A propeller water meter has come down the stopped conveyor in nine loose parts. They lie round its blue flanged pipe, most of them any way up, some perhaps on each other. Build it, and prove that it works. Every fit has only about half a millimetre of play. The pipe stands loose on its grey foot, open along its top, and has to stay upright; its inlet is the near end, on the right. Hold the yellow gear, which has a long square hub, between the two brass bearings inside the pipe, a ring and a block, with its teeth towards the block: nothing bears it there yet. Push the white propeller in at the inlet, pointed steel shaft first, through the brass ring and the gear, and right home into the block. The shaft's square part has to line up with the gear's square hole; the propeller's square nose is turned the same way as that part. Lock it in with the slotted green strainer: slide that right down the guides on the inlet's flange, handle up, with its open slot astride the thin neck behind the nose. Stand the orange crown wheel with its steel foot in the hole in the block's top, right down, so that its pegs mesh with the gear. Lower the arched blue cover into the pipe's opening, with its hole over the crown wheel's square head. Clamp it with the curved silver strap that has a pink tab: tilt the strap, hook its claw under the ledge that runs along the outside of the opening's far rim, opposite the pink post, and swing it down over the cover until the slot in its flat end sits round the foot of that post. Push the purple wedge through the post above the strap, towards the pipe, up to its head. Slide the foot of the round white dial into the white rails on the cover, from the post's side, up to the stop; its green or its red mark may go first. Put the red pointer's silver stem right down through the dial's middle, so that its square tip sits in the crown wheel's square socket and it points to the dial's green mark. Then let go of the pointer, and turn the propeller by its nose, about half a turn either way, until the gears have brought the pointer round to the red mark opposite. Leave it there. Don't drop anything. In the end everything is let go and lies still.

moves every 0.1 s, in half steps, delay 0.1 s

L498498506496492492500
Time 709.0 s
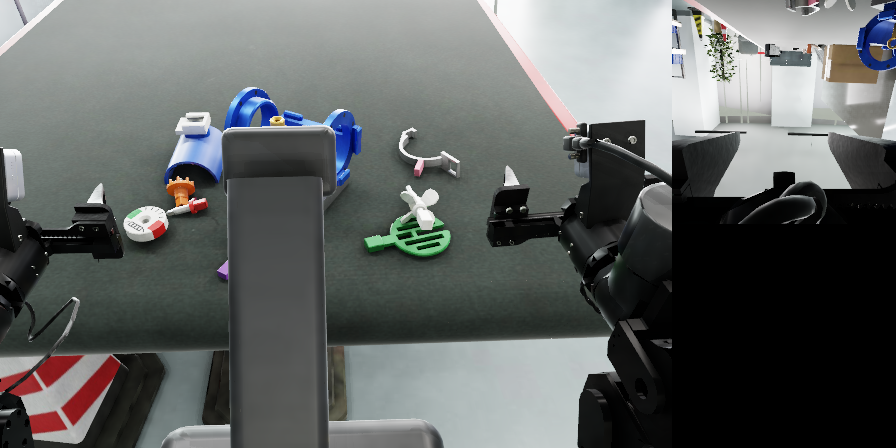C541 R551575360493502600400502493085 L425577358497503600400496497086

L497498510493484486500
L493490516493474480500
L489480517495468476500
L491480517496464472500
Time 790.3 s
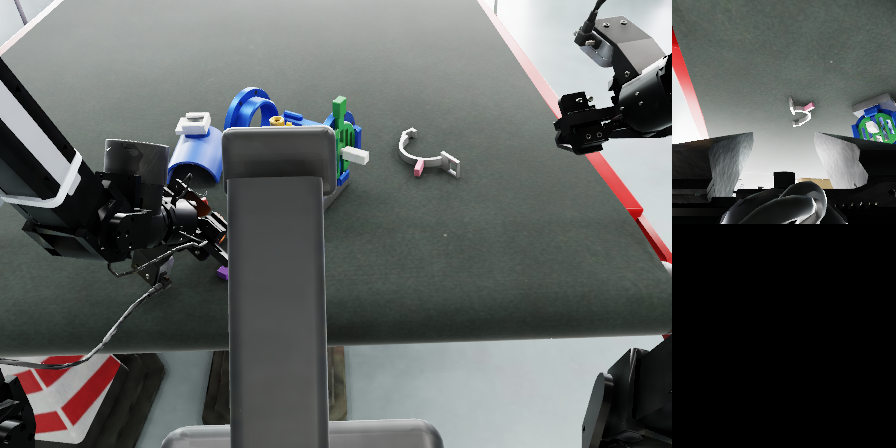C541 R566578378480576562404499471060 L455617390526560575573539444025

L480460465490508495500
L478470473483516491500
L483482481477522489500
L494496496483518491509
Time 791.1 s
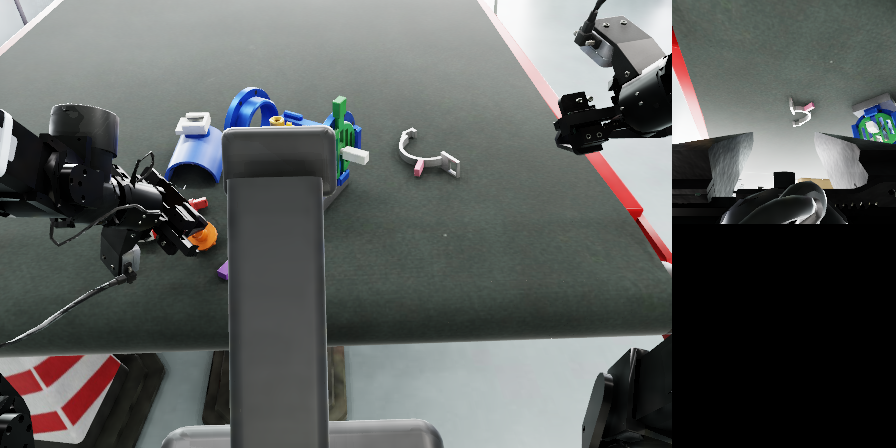C541 R566578378480576562404499471060 L452613385541569560567522429033

L503502518
L501496514
L499492510
L499490510
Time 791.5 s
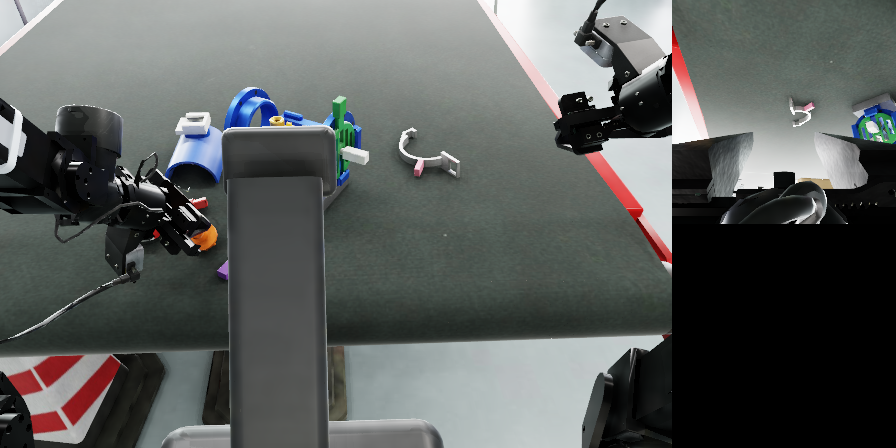C541 R566578378480576562404499471060 L452614386541569559567521429033

L500490508
L500492508
L500492508
L500492508
L500494504
hold
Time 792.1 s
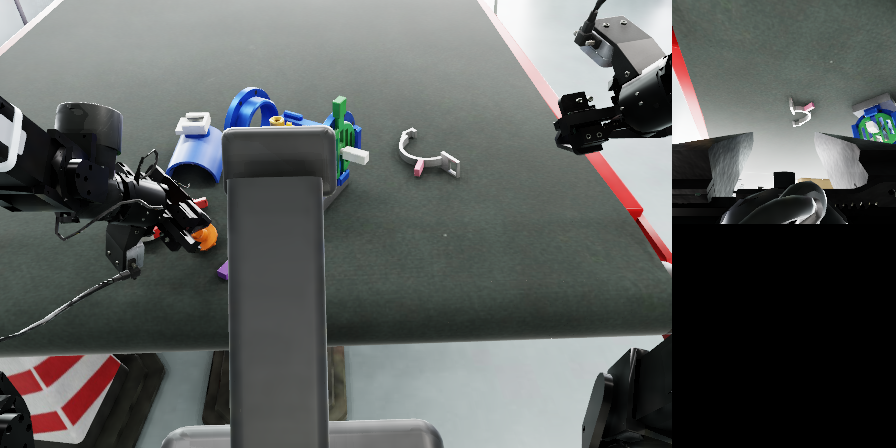C541 R566578378480576562404499471060 L452613387542568560567522429033

hold
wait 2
L498498500502508506500
L498496500503518514500
L498492498505528520500
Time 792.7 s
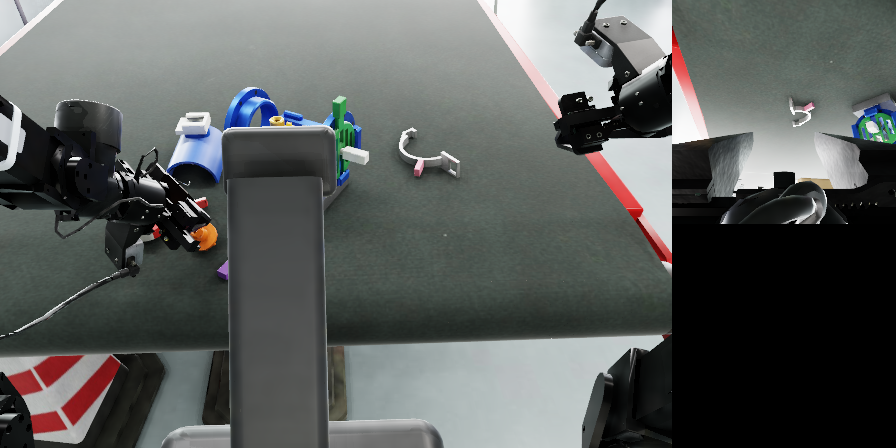C541 R566578378480576562404499471060 L452613387541569559563526426033

L498492496507534524500
L498494494508536527500
L498496494508536527500
L498496494509536525500
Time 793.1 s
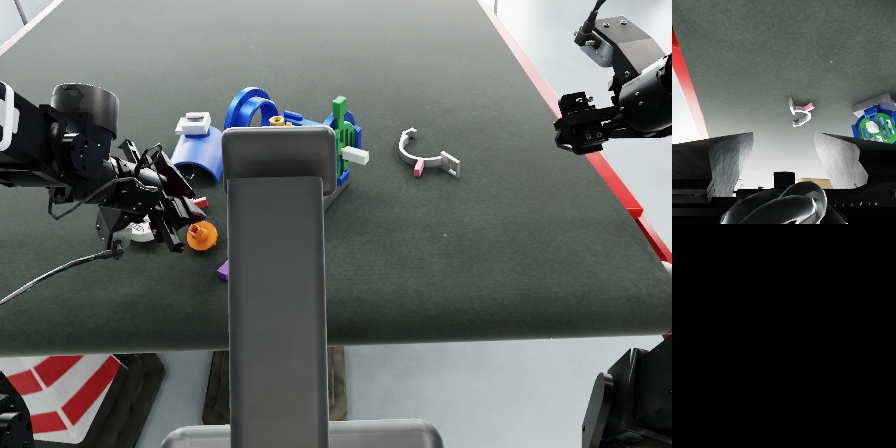C541 R566578378480576562404499471060 L451611387543573554538540417033

L496494494509536525500
L496496494509538523500
L498498496509538523500
L498500496509538523500
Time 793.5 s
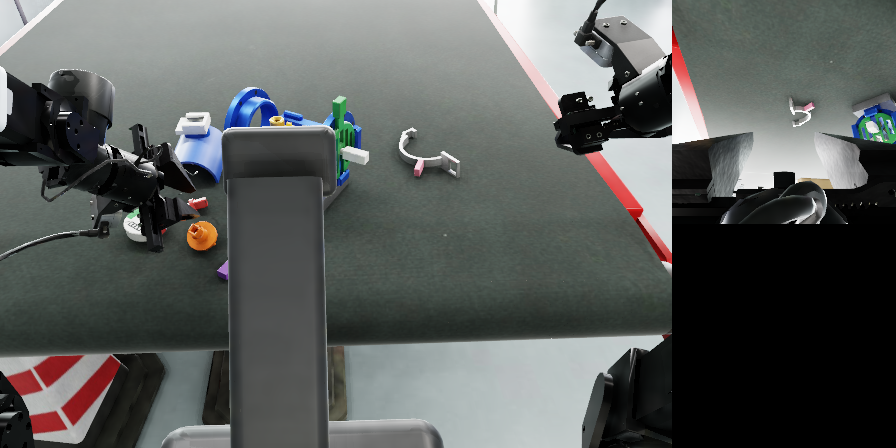C541 R566578378480576562404499471060 L450610387544575550516548414033

L498500494509538523500
L496500494509540521500
L498500494509540521500
L498500494509540519500
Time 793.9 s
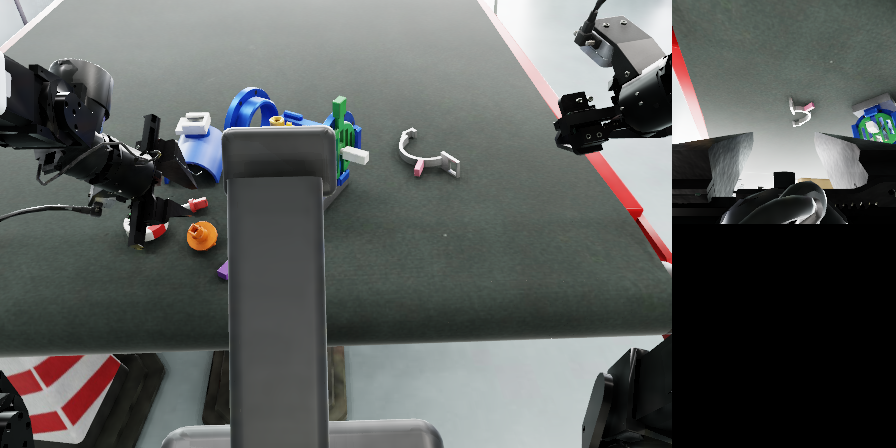C541 R566578378480576562404499471060 L449609387545578544489554416033

L498498496511540519500
L496498496511540519500
L496500496511540519500
L498500494511542517500
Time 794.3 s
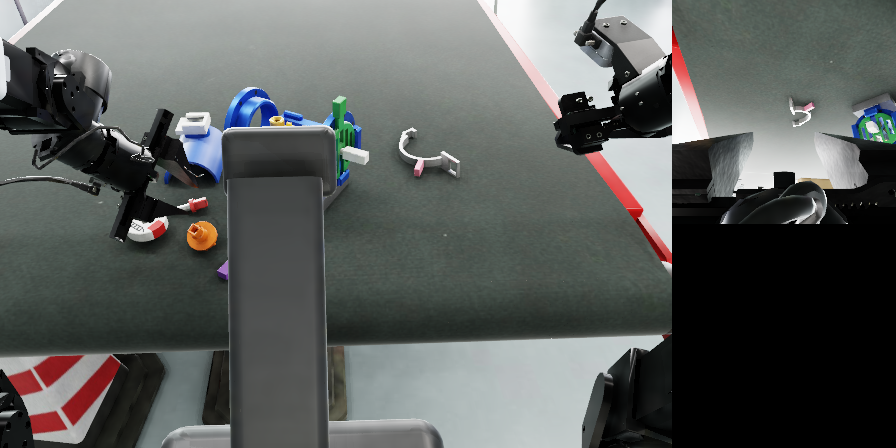C541 R566578378480576562404499471060 L448608387546580538460557428033

L498500494511542515500
L498498496511542515500
L498500496511542513500
L498500496513542513500
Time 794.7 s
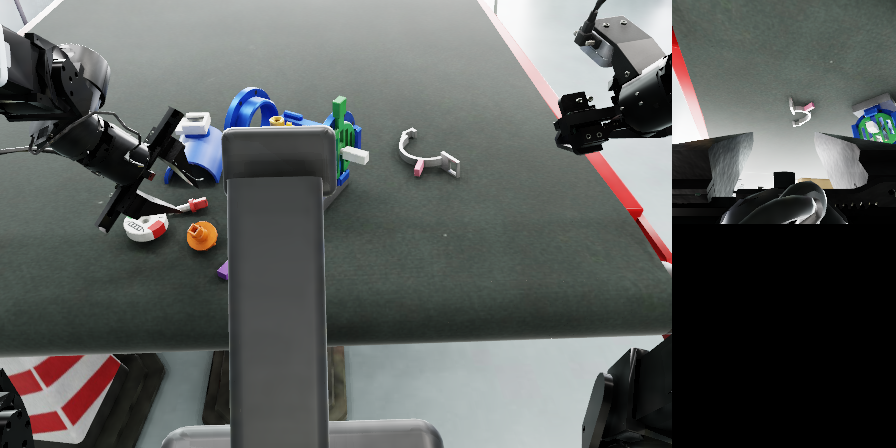C541 R566578378480576562404499471060 L447608387547582533439557445033

L498500494513542513500
L498498496513542511500
L498500496514542509500
L498500496514542509500
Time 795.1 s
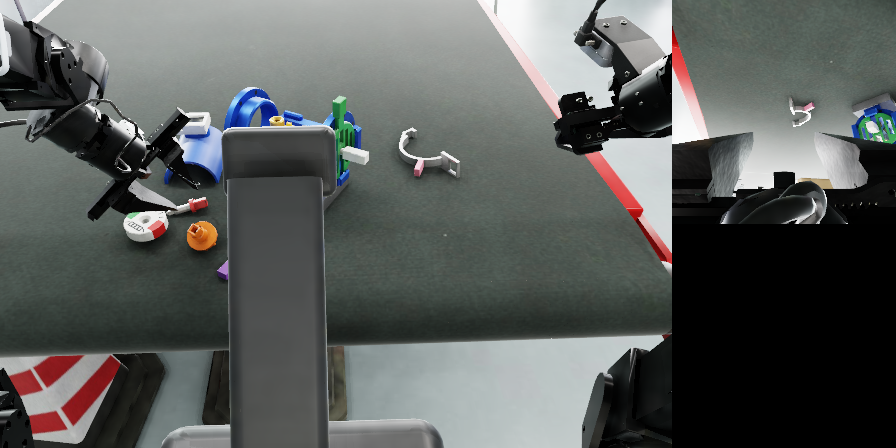C541 R566578378480576562404499471060 L446607387549583528424556467033

L500500496514542509500
L500500496516542507500
L500500496514542507500
L500500496514544505500
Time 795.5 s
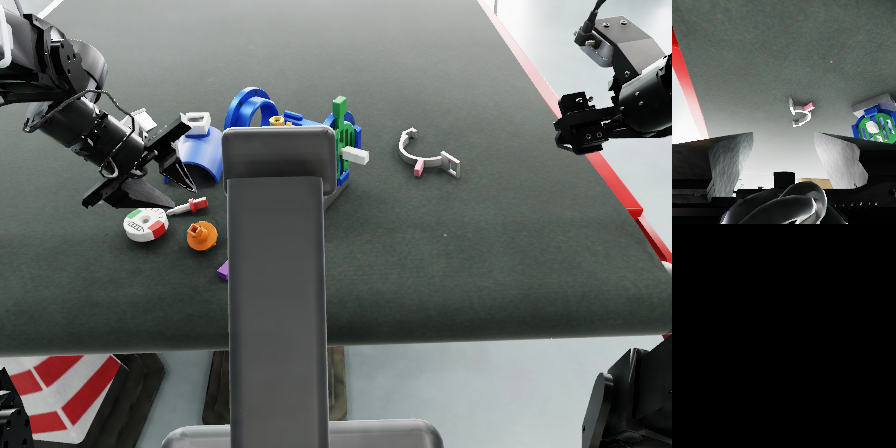C541 R566578378480576562404499471060 L446607387550583523416553490033

L500500496516544505500
L502500494510528501500
L502498496504512498500
L504498498
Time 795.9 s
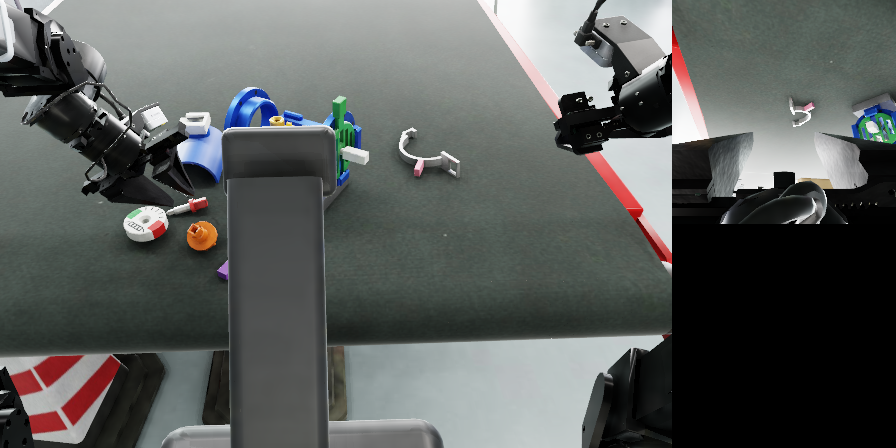C541 R566578378480576562404499471060 L445607387552583520414551509033

hold
hold
hold
hold
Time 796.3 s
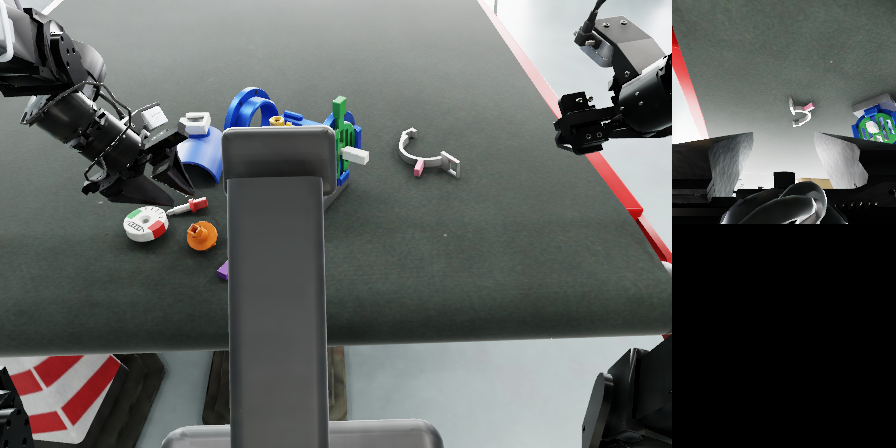C541 R566578378480576562404499471060 L446607387552583520415552509033

L500500498506516500500
L498500498512530503500
L496502498516538503500
L498502498516540503500
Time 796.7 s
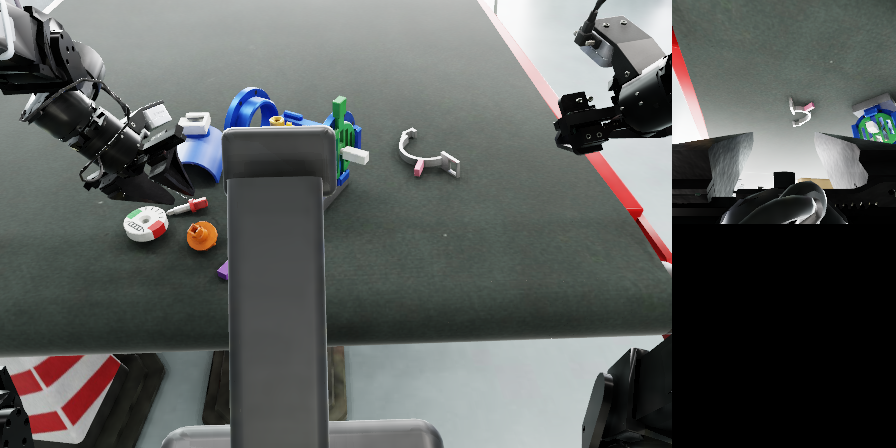C541 R566578378480576562404499471060 L445607387554582517417550524033

L498502496518542503500
L500500496518542503500
L498500496518542501500
L498502494518540499500
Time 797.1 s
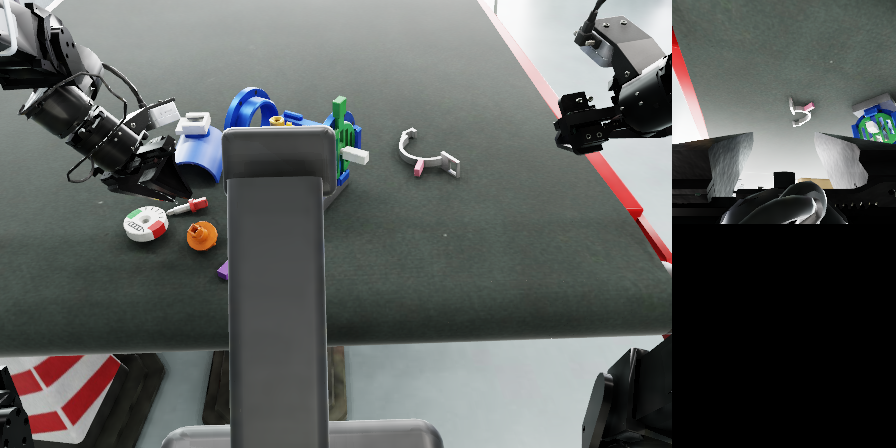C541 R566578378480576562404499471060 L445607388557581512427543553033

L498502494518540499500
L500502494518540499500
L500502496518540497500
L500502494518540495500
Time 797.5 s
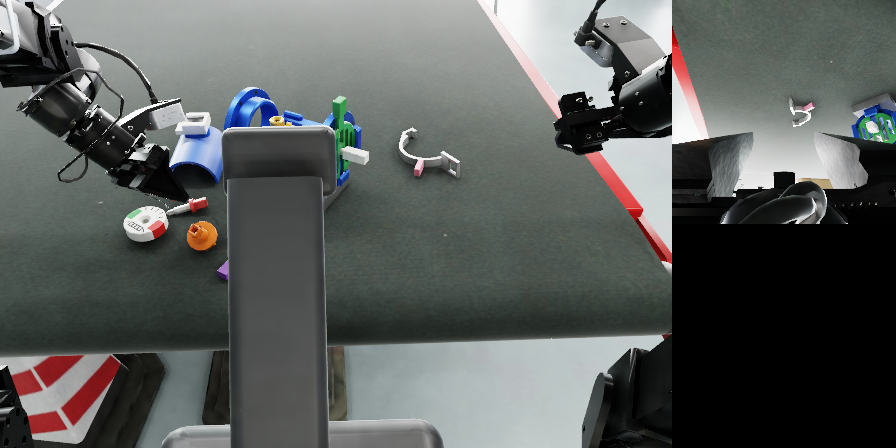C541 R566578378480576562404499471060 L445608388559580507443536574033

L500502494520540495500
L502502494520540495500
L500502494520538493500
L500502494520538493500
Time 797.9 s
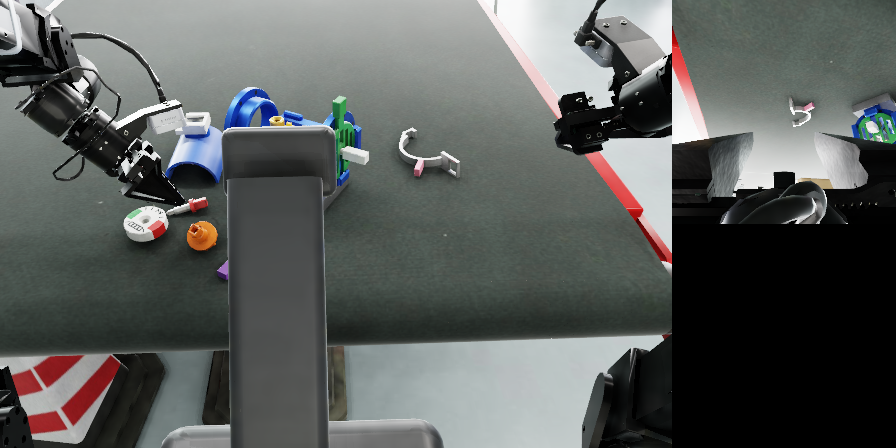C541 R566578378480576562404499471060 L445608388562578504461526588033

L500502494520538493500
L502502494520538493500
L502504492519538491500
L502504492521538489500
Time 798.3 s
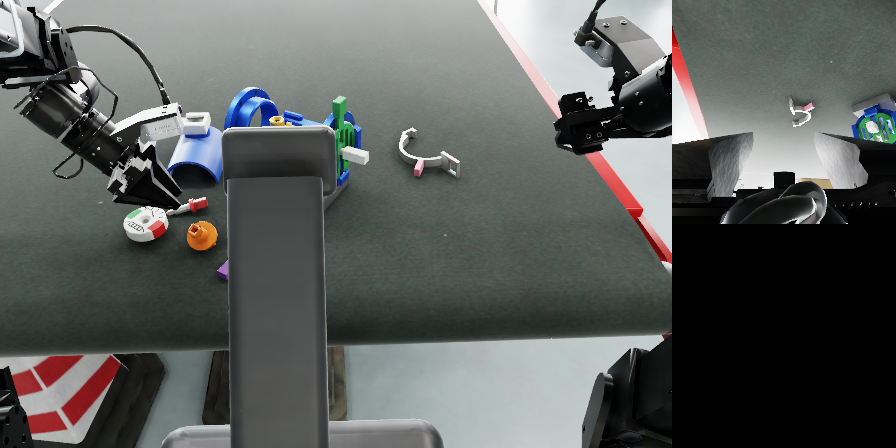C541 R566578378480576562404499471060 L444608388565576500484514598033

L501504490521536489500
L500502492521536489500
L502504492521536489500
L503504490521534489500
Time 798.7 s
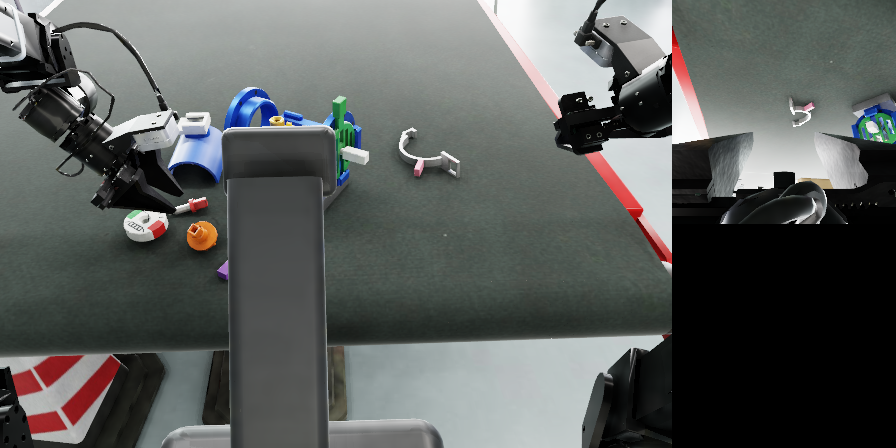C541 R566578378480576562404499471060 L444609388568573496508499600033

L501504490521534487500
L500504492521534487500
L503506490523534487500
L503504490523534487500
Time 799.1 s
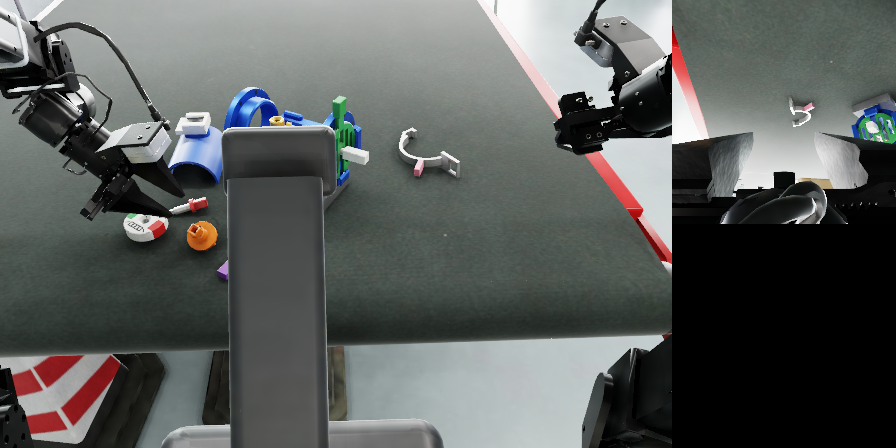C541 R566578378480576562404499471060 L444610388572569492531479593033

L501506490523532485500
L501508490521532485500
L503508490521530485500
L503508488523530485500
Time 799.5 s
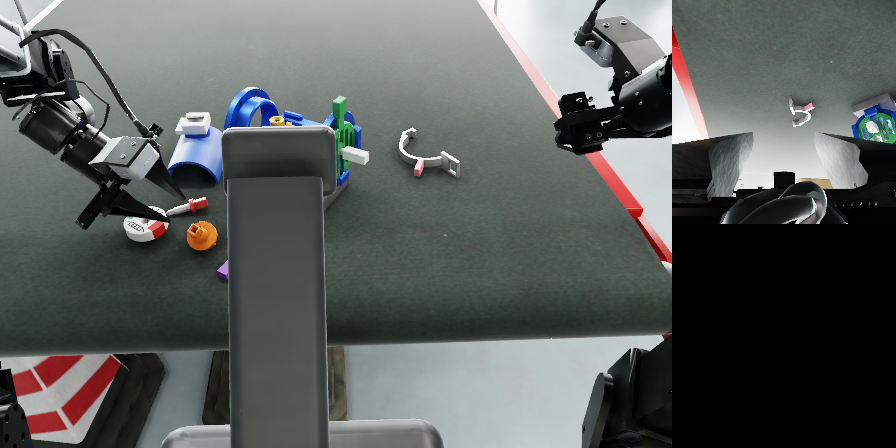C541 R566578378480576562404499471060 L444612387575565489546461580033

L501508488521528485500
L501506490517526487500
L503502490506516492500
L505498488498506496500
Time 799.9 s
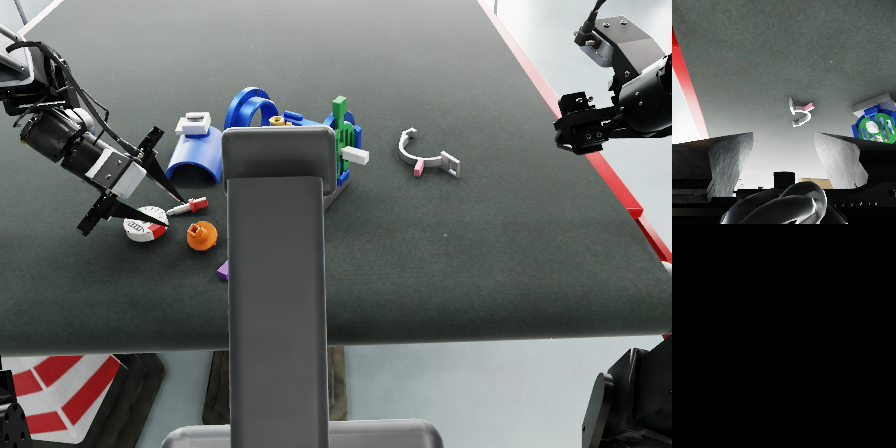C541 R566578378480576562404499471060 L444613387577563487554449567033

L503498488494500498500
L503498488492498498500
L503498488492498498500
L503498490492498498500
